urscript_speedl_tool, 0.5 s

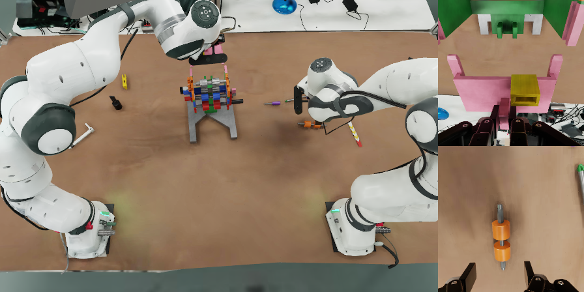R 431 1084 603, 25 97 -3, 7 1 100, 64. L -52 802 748, -6 87 49, -99 0 -12, 13. Camera 1172, 0 92 39, 100 0 0

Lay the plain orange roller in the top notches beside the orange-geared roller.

speedl(in_tool([-0.006, 0.001, 0.073, 0.00, -0.02, 0.01]), a=5) # right
rq_move(62) # right
speedl(in_tool([0.000, 0.000, 0.000, 0.00, 0.00, 0.00]), a=5) # left
rq_move(255) # left
